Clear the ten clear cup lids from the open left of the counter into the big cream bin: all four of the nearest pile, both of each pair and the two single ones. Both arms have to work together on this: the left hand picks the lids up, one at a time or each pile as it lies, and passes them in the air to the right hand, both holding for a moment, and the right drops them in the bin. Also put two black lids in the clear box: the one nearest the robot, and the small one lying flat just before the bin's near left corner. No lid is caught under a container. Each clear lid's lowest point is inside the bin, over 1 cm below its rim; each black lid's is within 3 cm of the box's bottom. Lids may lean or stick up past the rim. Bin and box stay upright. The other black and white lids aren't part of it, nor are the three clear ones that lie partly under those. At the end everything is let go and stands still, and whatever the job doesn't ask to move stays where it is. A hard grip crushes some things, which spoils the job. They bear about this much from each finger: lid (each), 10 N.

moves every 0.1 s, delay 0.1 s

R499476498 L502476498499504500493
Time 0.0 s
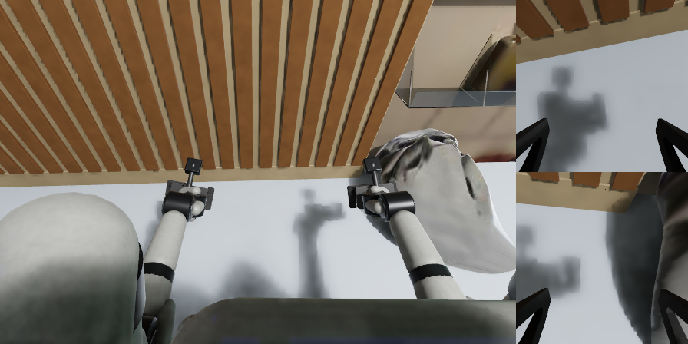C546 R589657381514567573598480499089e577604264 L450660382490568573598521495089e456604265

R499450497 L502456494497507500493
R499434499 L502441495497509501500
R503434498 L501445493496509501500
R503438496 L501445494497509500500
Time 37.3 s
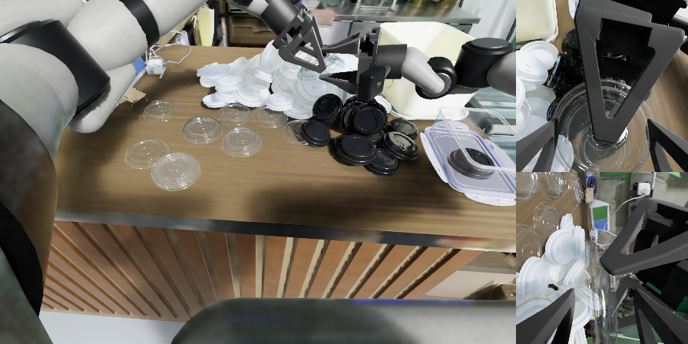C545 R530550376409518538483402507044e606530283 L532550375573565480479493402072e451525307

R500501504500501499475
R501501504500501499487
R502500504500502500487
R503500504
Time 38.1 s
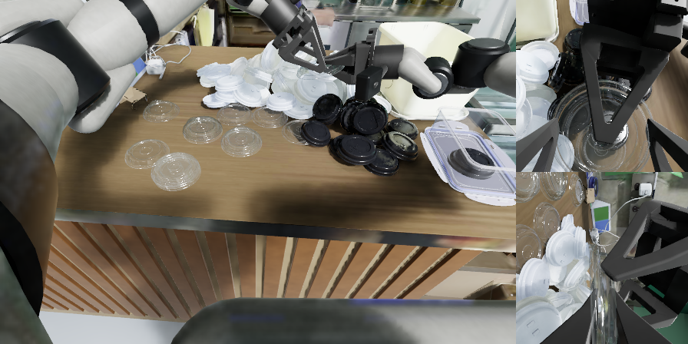C545 R529551376409519538483402508009e606530284 L532550375573565480480493402072e451525307

R502500502
hold
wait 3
R500499501 L500498499500501500511
R500498501 L500498499500501500511
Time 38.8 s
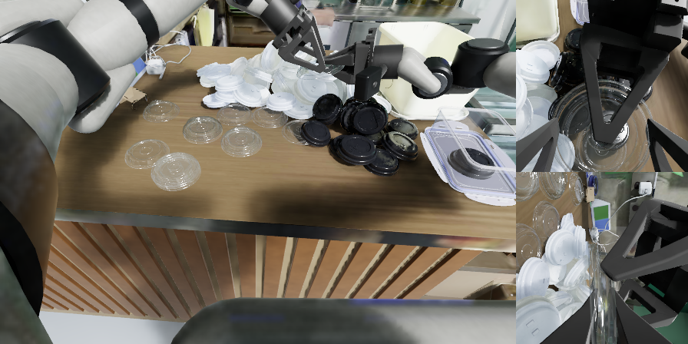C545 R529551376410519539483402508009e606530284 L532550375573565480480493402074e451525307

R507496501497504501500 L492497499500501502507
R513494500495508502500 L484496501501500503500
R522491503493511502500 L472496498502500503500
R526488504493511502500 L463500497502499504500
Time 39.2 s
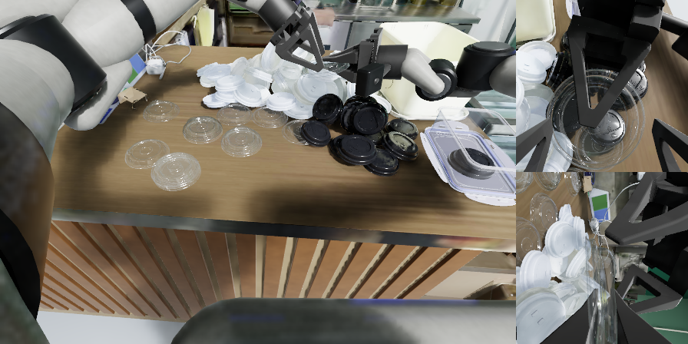C545 R533550378413518546487402514009e607528281 L530549375572566479478493403083e449524306

R523486503494509503500 L461504493501500504500
R520487502494508503500 L463505490501500504500
R521490504493509503500 L464505489501500504500e476490482
R520490504493509503500 L463507489501500504500e477489481
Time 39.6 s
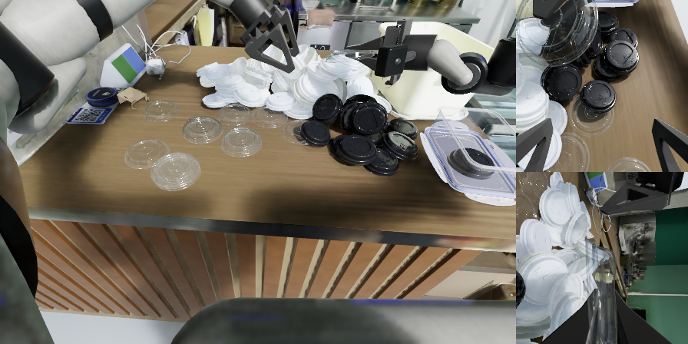C545 R545546382421520559494403525009e610523276 L516549372569570481478495403083e440521301

R519490506494509503500 L463508488501499504500
R519490506494509503500 L465504488502500503500
R519491506493509504500 L465506487502500503500
R519492507493509504500 L465509486501500504500
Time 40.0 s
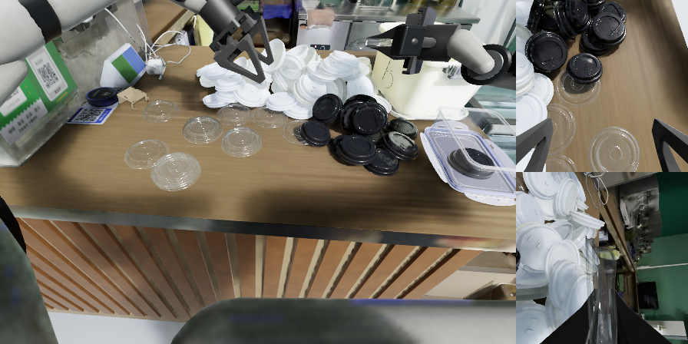C545 R556543386431522569504406534009e611519272 L503551367565574482477496403083e432518294

R519492508493509503500 L465510485501500504500
R519493508493509503500 L465512485500499504500
R520493509494509503500 L465513484500499503500
R522494510494509503500 L466513484500500503500
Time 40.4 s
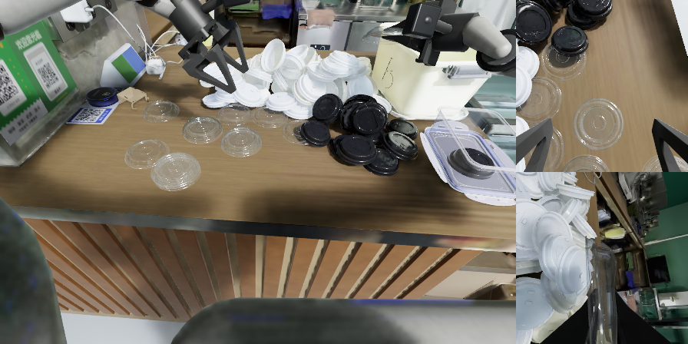C545 R565541391441526576514410541009e612517270 L490553362561577484477498403083e425516286

R523495511493510504500 L466513484501500503500
R521493511493510504500 L467514483500500504500
R521492511494509503500e502501500 L467514483500499504500
R520491512495509503500e501502501 L468515483501500504500
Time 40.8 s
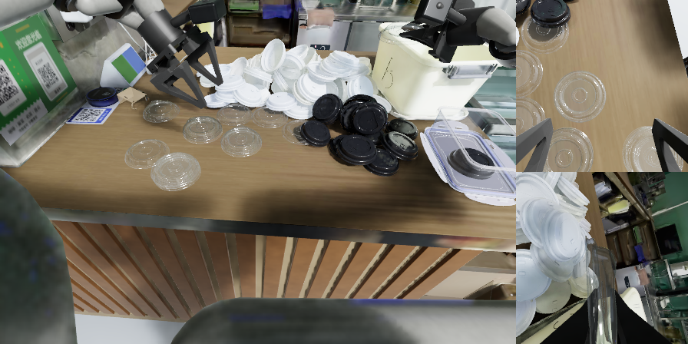C545 R576541396452531582526416547009e611516270 L478557356558580485476499403083e419514277

R520495511494510504500 L468516483501500503500
R518504510492509504500 L468517484501499503500
R520499511493509504500 L468518483501499504500
R517495512494509504500 L470518484501499504500
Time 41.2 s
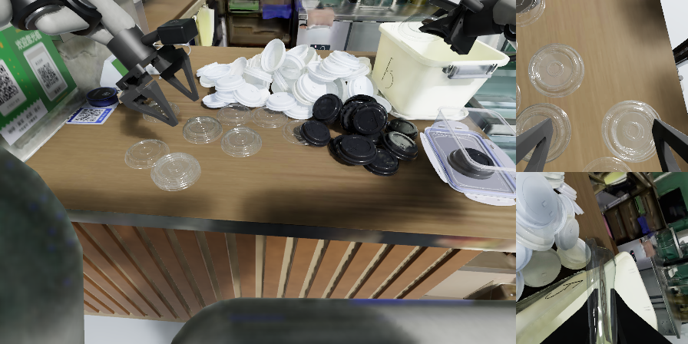C545 R589541400466538586538422550009e611516271 L466562350554583485475499403083e416512269

R517491513495509504500 L472520484501499504500
R515494512496508504500 L475522484502499503500
R506496508497504503500 L484517489
R505498507497504503500 L492516493501499502500
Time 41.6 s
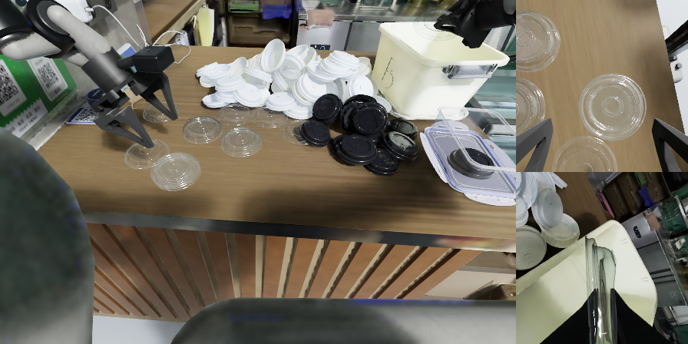C545 R598541405477543587548428549009e610516274 L457569343551585486474500403083e414510263

R507496508497505503500 L497517495
R508495508497505503500 L498518493501500502500
R500495505 L497513496
R498495504499500502500 L500509498
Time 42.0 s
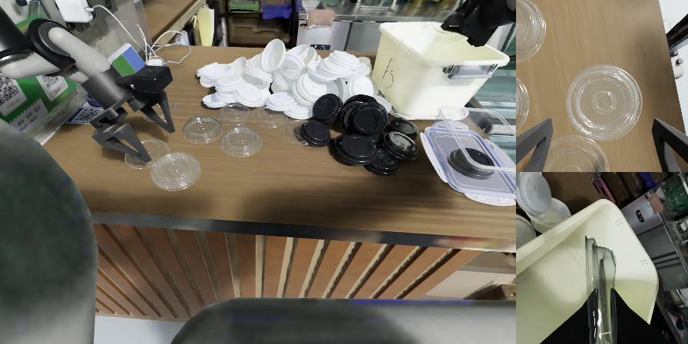C545 R604542407483547586555432548009e609517276 L456574341549586487474500403083e413510261

R500496504499501502500 L502509499
R502495505499502501500 L503511498
R499495505499501501500 L502510499
R498495504499500502500 L503509500
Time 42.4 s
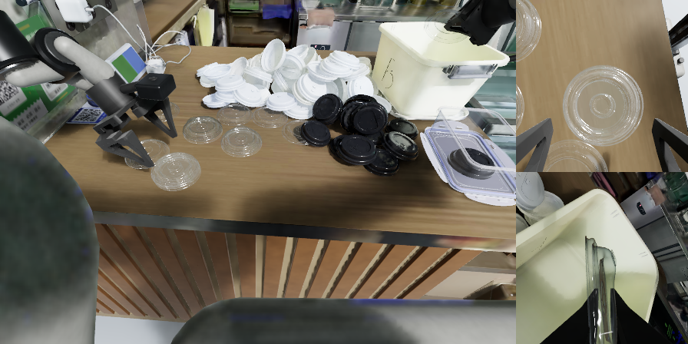C545 R607543408486550586558434548009e608517278 L456576341549587487474500403083e413511261

R500495504500501501500 L504509499
R501496504500501501500 L504510499
R496495503 L503507499
R494494502 L501505500
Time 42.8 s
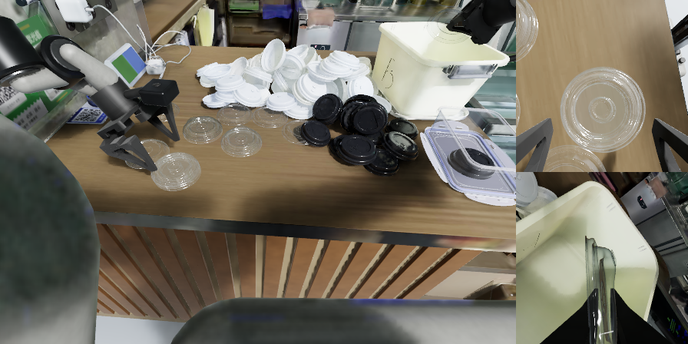C545 R609543409488551585561436547009e607517279 L457578340548587487474501403083e413511261

R493495501 L501503500
R494495501 L500503501
R494495501 L500503501
R494495501 L500503501
R494495501 L500503500
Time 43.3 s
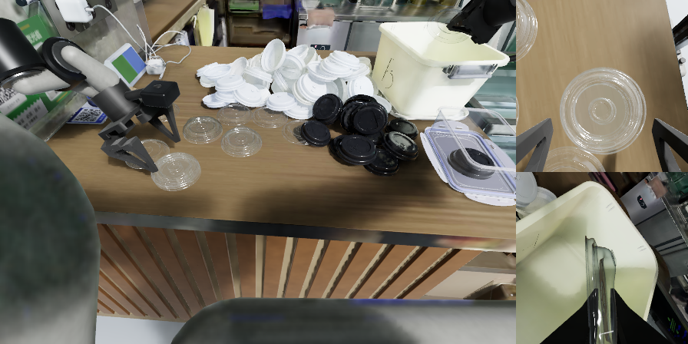C545 R609543409488551585561436547009e607517279 L457579340549587488474501403083e413511261

R495496501 L501502500
R496497501
R497498500
hold
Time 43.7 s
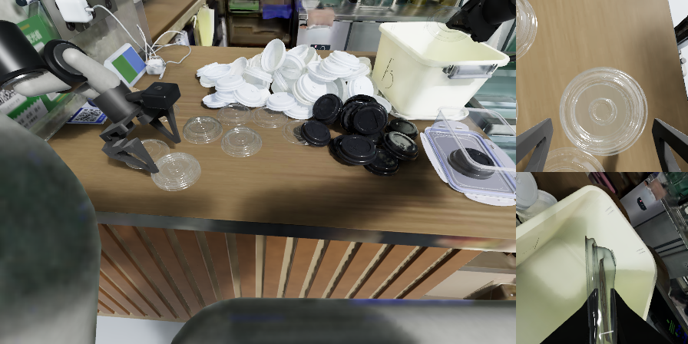C545 R608542410487550585561436547009e607517280 L457579341549587488474501403083e413512261

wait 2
R502507506497506505500 L503504498
R505516512495512509500 L506509497
R506522516493515512500 L507511497
R506524515493515513500 L506511498
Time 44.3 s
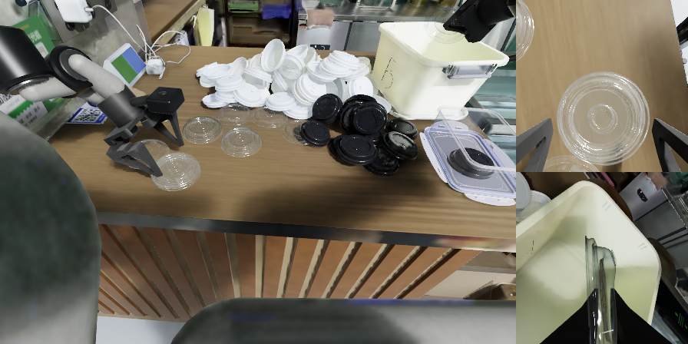C545 R609544413491553584569442543009e604519283 L459582340549587488474501403083e413512261

R506523515493516513500 L505508499500500500493
R506525515493516512500 L504507499499500500493
R502518509495509507539 L501503500500500500491
R499509503498503503539 L500501500500500500495
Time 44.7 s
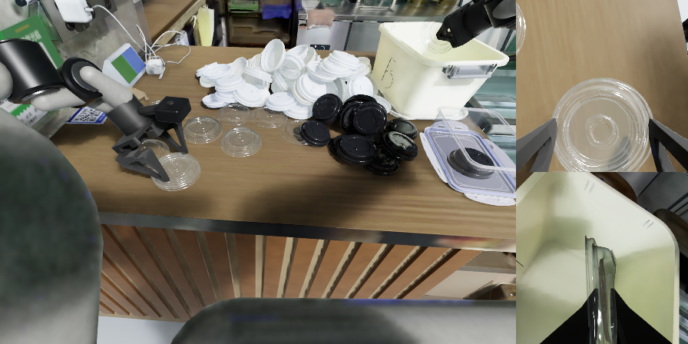C545 R611552418498558581585458532016e597522292 L461585339549587488474500403075e413513262

R502504499499501501526
R505503498499501500507
R505503498
R505503498
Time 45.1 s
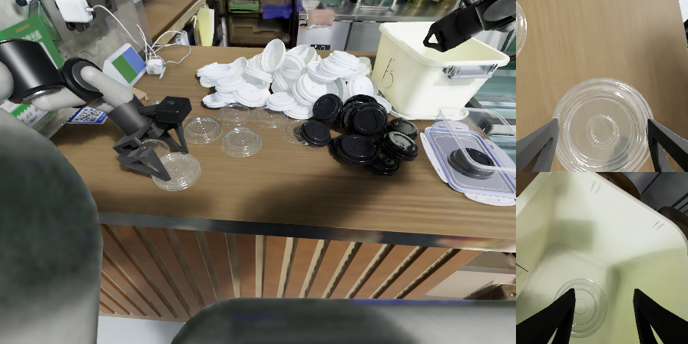C545 R609553419497559581586460532048e596522294 L461585340549587488475501403073e413513262

R504502498
R499492497 L499495499
R495482496 L500489499
R487473494505494497500 L505477502499500499500
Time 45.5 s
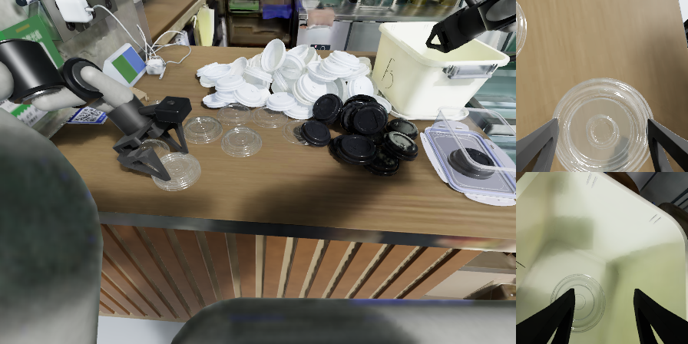C545 R611553418499560580586460531048e597522293 L461585340549587488475501403073e413513262

R480468492510486495500 L509468504499499498500
R480477487511484493500 L516465511500499497500
R484483484510485493500 L522467513500500497500
R479494482509485493500 L526473513499501496500
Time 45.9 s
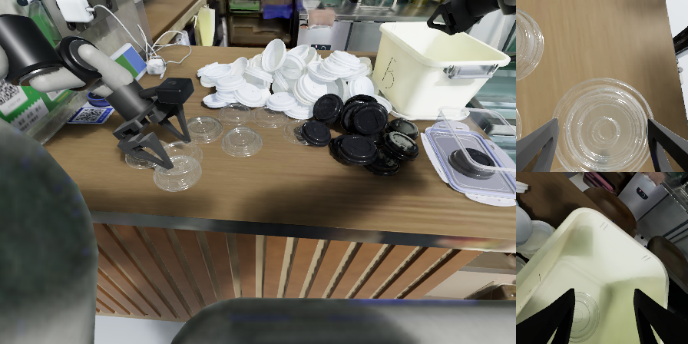C545 R603540415488549586576449540048e603519285 L465577341551585486477498403073e414512263

R477497481509485493500 L526476513499501496500
R476498480510484494500 L526477516500500497500
R477499480510484494500e515504481 L527478516500500497500
R477503479510485493500 L528479516500500496500
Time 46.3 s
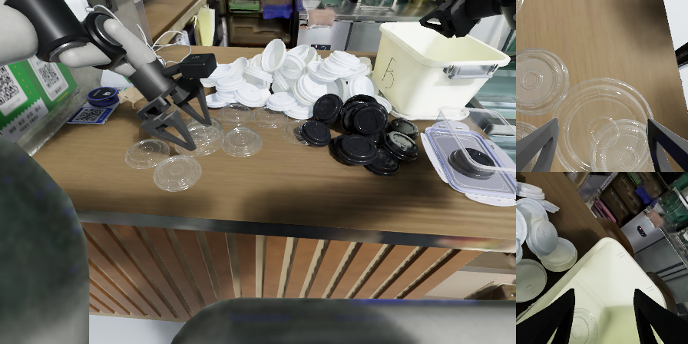C545 R592537408473539588561436547048e609518277 L475571345555582484476497403073e415513269

R477506479510485493500 L528480515499500496500
R476504479510484493500 L528481515499500496500
R476506479509484493500 L529481516499500496500
R475507479510484493500 L529481516499500496500
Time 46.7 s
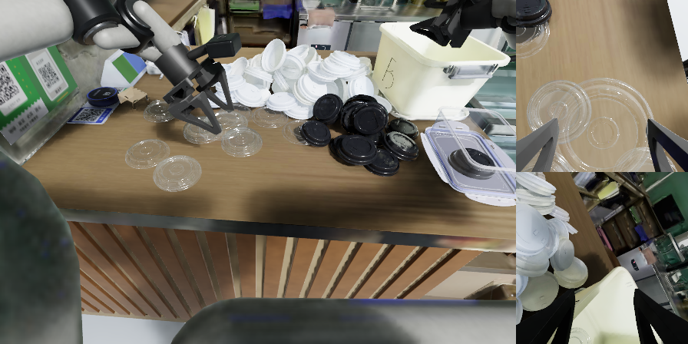C545 R583536400457529586544424548048e613519271 L486566351559579483477497403073e419516277

R474507479510484494500 L529482515499500497500
R474509478509484494500 L529482515499500497500
R473509478509484493500 L530482515500500496500
R473509478510484493500 L530482515499500496500
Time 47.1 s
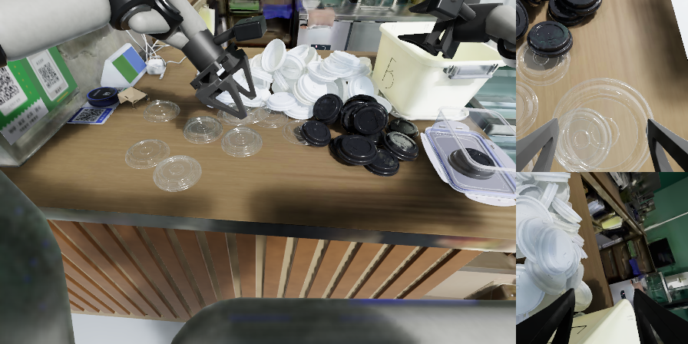C545 R573538392442522578525414544048e614521269 L497562357562577482478495403073e424518285

R473509478510484494500 L530483516499500496500
R473509479510484494500 L530483516500500496500
R472508479510483494500 L530483515499500496500
R472505480510483494500 L530484516499500496500
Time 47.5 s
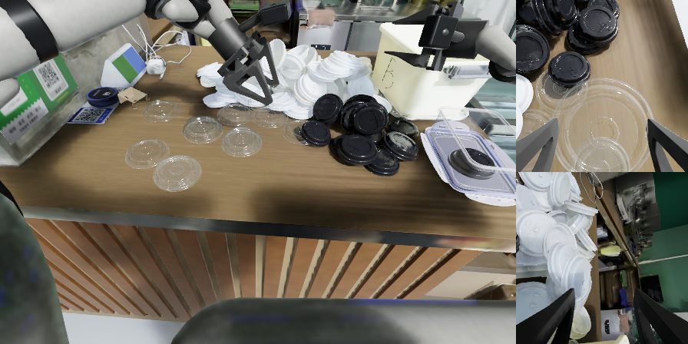C545 R563542384429519567507406534048e614523269 L509558362566573481478494403073e431520293

R471506480510483495500 L529484516500500496500
R473509481510484494500 L530484514499500496500
R474510483510484494500 L529484515499500497500
R472509486510484494500e496521514 L530484516499500497500
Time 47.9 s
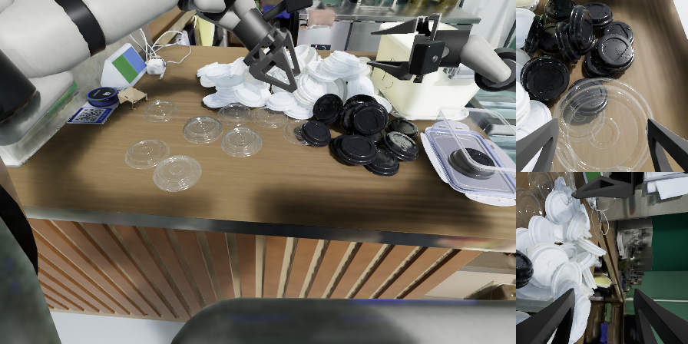C545 R552544376416519552491402520048e614527273 L520555368569569481479493402073e439522300

R470509488510484495500e493523517 L531484515499501496500
R469512493505490497500 L525486511499501496500
R472513499500496500500 L517488507499500497500
R477509503 L511489506
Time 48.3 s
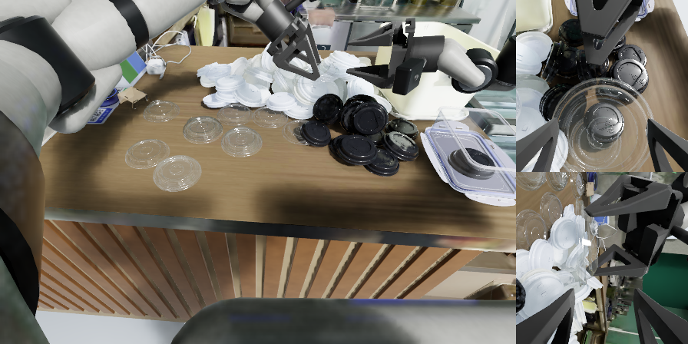C545 R541547374410519540482402507048e612534278 L530553374572566479479493403073e448523306

R484505501 L505490505500500498500
R486506500 L502490501
R488507502 L500492500
R487507502 L499493501
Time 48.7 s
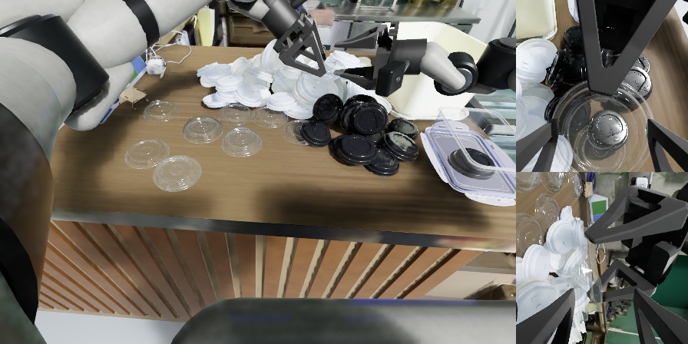C545 R536548375410518540483402507048e610536280 L533552375573565480479492402073e451524307

R488507501 L499493500
R491506501 L499493500
R491506501 L499495500
R491506502 L500495500
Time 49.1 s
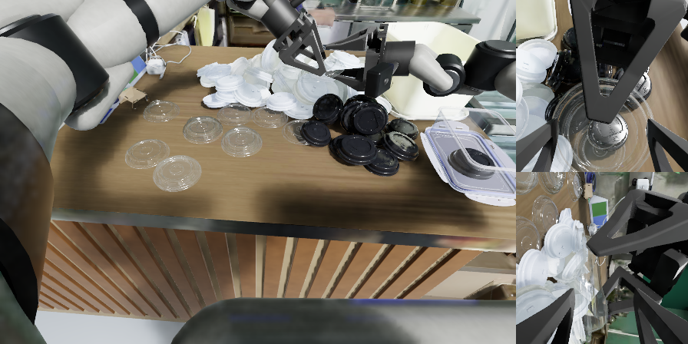C545 R533549376410518540483402507048e609537282 L532551375573565479479492402073e451523307

R492506501 L500496500
R494505500499499499482 L500498500
R497504500499500499482
R498503500499500500475 Le501494499
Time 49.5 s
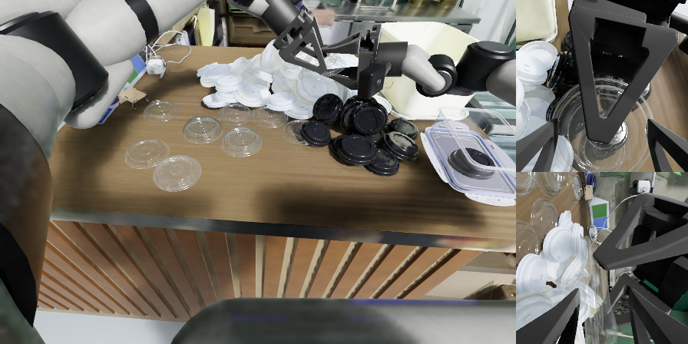C545 R530550376410518539483402507034e608538283 L533550375573565479479493402073e451523307

R499503500499500500487 Le501493499
R498502500500500500488
R498502500
R499502500 L499501502
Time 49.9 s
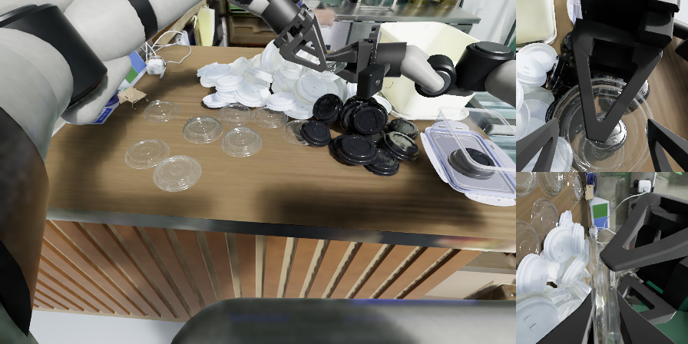C545 R530550377410519539483402507012e608538283 L533550375573564479479492403073e451522306

R499502500
R499502499
hold
hold
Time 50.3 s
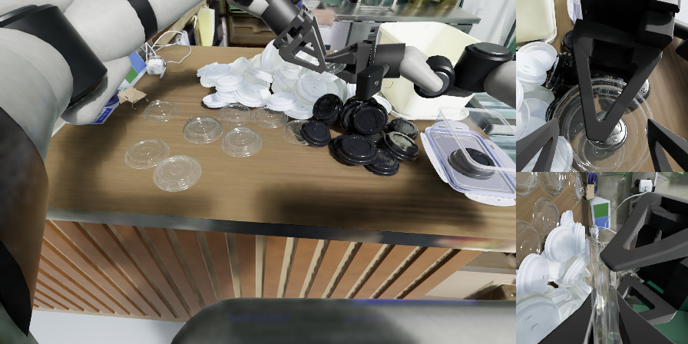C545 R530551377410519539482402507011e608538283 L532550375573565479479492403073e451522306

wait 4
R500500500 L500499500500500500510
R500499500 L500498500500500500510
R507495501497504501500 L492497499501500502507
R515490503495509503500 L485497498501501503500
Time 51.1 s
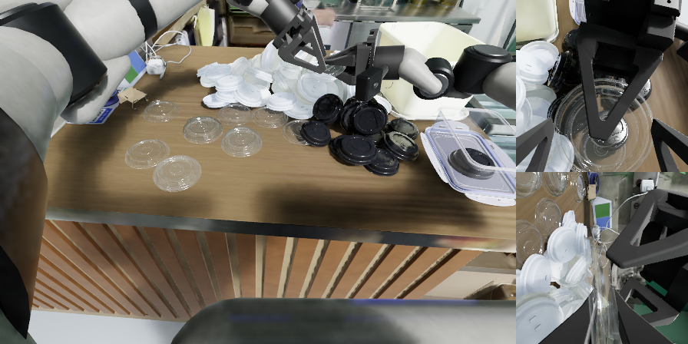C545 R530551377410519540483402508011e609538282 L532550375573565480480493402081e451521306

R523488505493512503500 L473497496501501504500
R527486508493512503500 L469500490501503504500
R527486509494511503500 L466503486501503504500
R526484510495511503500 L465504484500502504500
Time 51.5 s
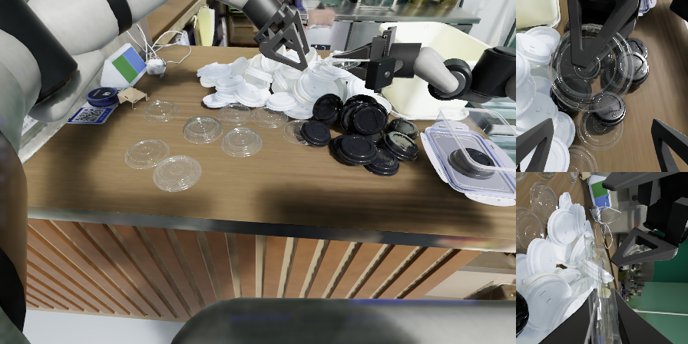C545 R539549379416519551490403520010e612534277 L522549375571569483480495402082e446519303

R526486510494512503500 L466506483499502503500
R525487510493512503500 L467507483500502503500
R525487511494511502500 L468508481500503504500
R525487512494511503500 L468510480499503504500
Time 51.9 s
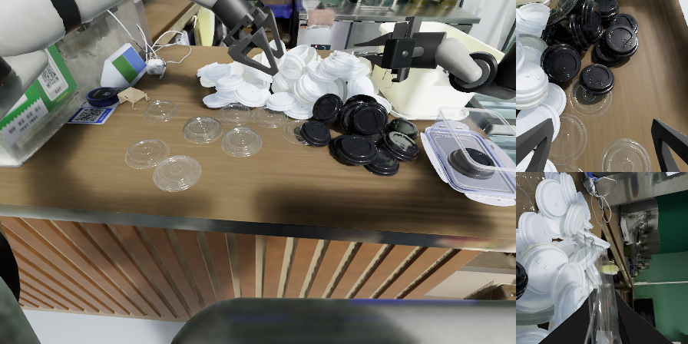C545 R549545383425520563499405530010e614528273 L508549371567572485480498402082e436517297

R525488513494511503500 L468511480499502503500
R527489514494512503500 L468512480499502503500
R526489514494511503500 L468513480499502504500
R528490514493512503500 L469513480499502504500
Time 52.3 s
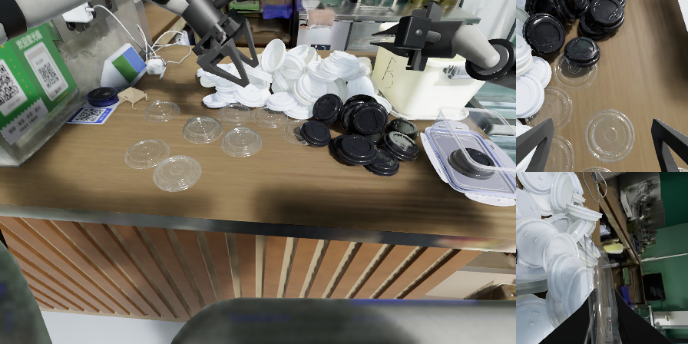C545 R559543388434523571509408538010e614525271 L496552366564576486479499402082e428515289

R528491515493512503500 L469513479499502503500
R528490515494512503500 L469514478499502503500
R528491515494512503500 L470515477498502503500
R528490515494512503500 L471515478498502504500
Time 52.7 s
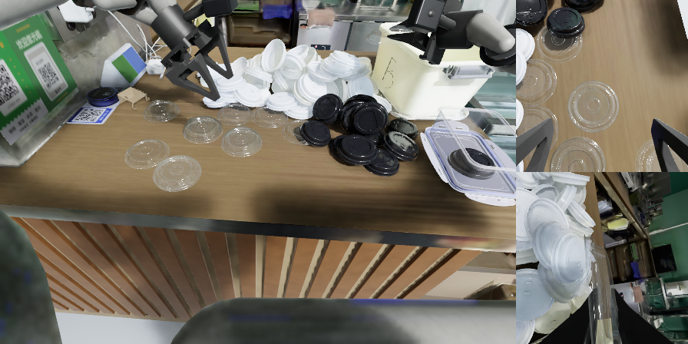C545 R569542393445528578519413545010e614523270 L483556360560579487479500402082e422513281

R527490515494512504500 L471516478499502504500
R526490516494512504500 L471517477499502504500
R525490516495511504500 L471518477499502504500
R524489515495511504500 L472518478499502503500
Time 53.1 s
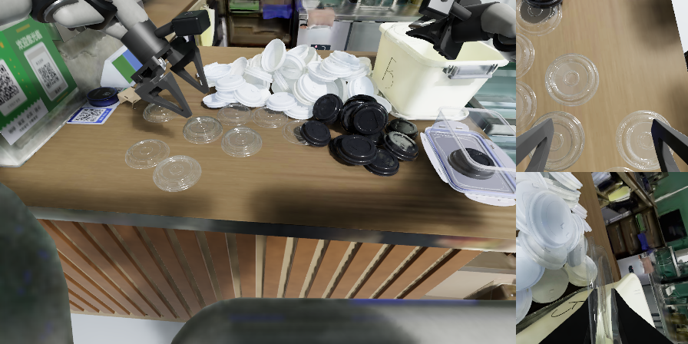C545 R581542399458535584531419549010e614522270 L471560354556582487477500403082e418511273

R525491515494512504500 L473519478499502503500
R525491515494512504500e497504509 L473521478499501504500
R524491515495511504500e497505510 L476523478500501504500
R523495514495510504500 L480523479500502503500
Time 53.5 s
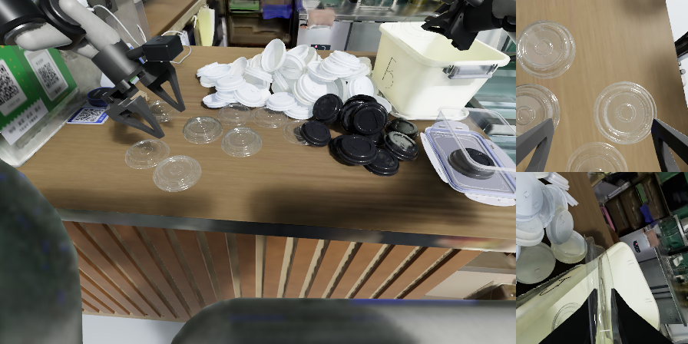C545 R592539404470540587543424550010e613522273 L460567347552584488476501403082e415510265

R515501509495507503500 L488517485
R512497509496506503500 L496517488499501502500
R513494509497506503500 L501517490
R516492509498507503500 L502519488499502502500
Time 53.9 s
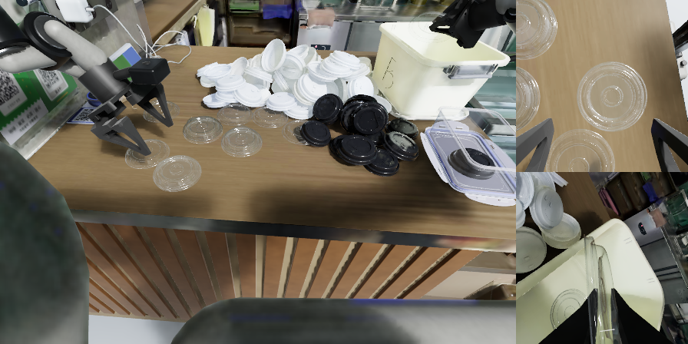C545 R599542408477546586551431550010e611523277 L455572343550586489476502403082e414509261

R508492506499504501500 L501513492
R506493505499503501500 L505510493
R507493505499503501500 L506510495
R509493505499504501500 L507512494
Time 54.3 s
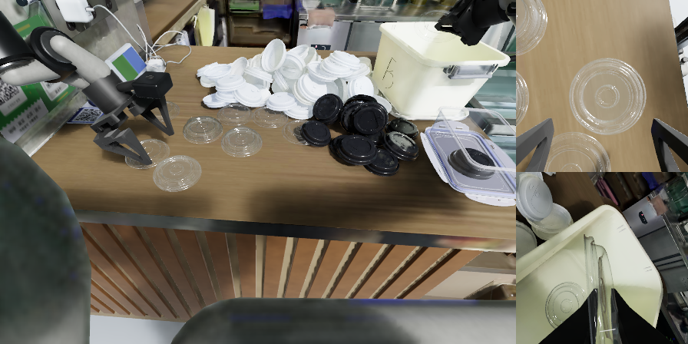C545 R603543410482548586555433549010e610524279 L455576342548587490476502403082e414510261

R507493505499504502500 L507512494
R506493505499503502500 L508510494
R507493504499503501500 L508510494
R507493504499503501500 L508510494
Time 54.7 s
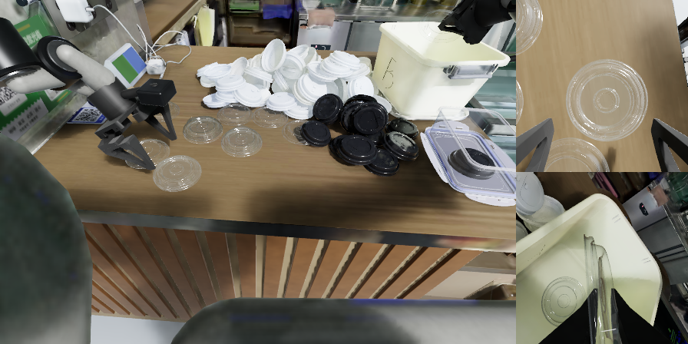C545 R606543411485550585559435549010e609524281 L456579342548587490476502403082e414510261

R503492503 L507508494
R501491502 L506506495
R501492501 L505505496
R501492501 L505505496
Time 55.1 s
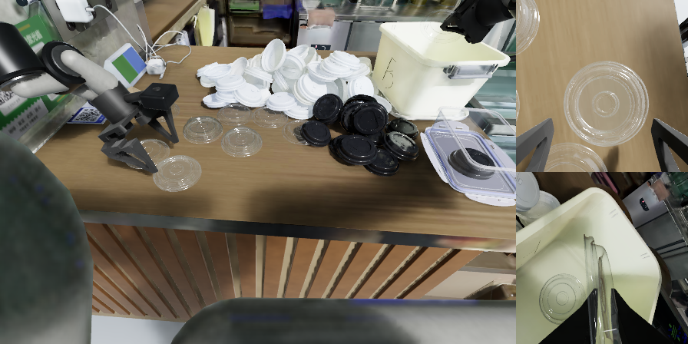C545 R607544412487551585560436548010e608524282 L457580341548587490476502403082e414511261

R501492501 L505504495
R500492501 L504504495
R500493500 L503503497
R500497500 L501502498
L501501498
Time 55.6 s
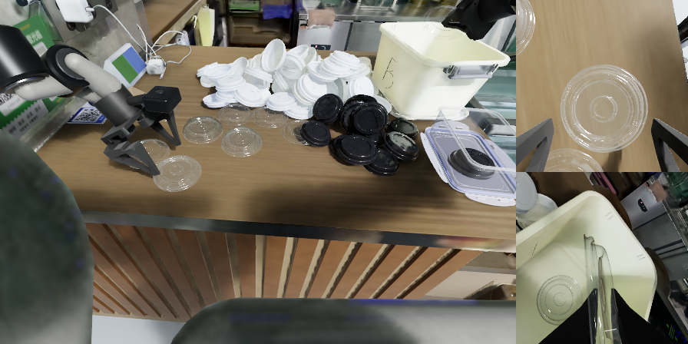C545 R607542412487551585560436548010e608524282 L457581341548587488475501403082e414511262

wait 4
R503508504498506505500 L504504498
R507515507495512510500 L508509497
R506520510494514512500 L508511498
R504520511495514512500 L507510500
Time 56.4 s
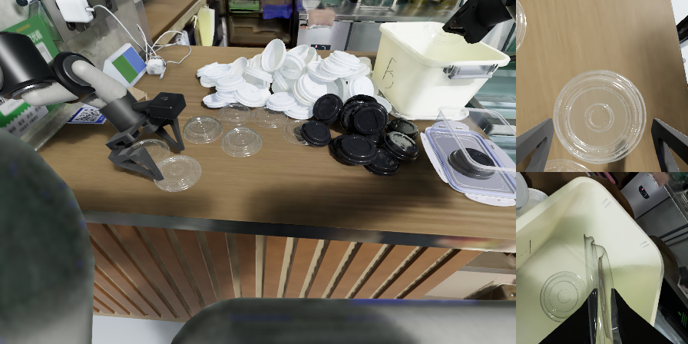C545 R610546413492554584570444543010e606525285 L459584339548587487474500403082e414511262

R504518511495514512500 L506508501501500500495
R504518511494514512500 L505506501500500499495
R500510507497508507538 L503503501500500499491
R495501504500502502538 L501501502501499500494
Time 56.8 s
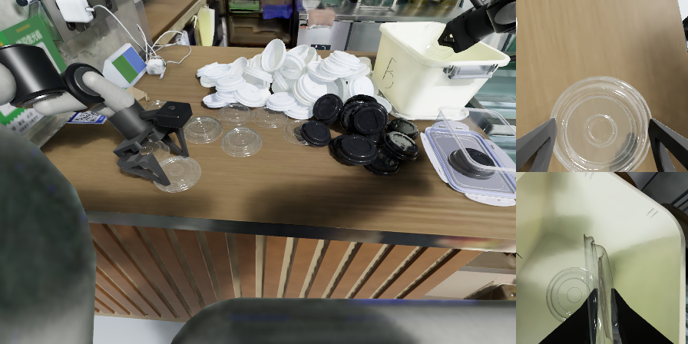C545 R613554417498560580586460532016e600528292 L461587339548587487474500403075e414512263

R497498502501500500526
R499498501501500499506
R500498500
R499498500
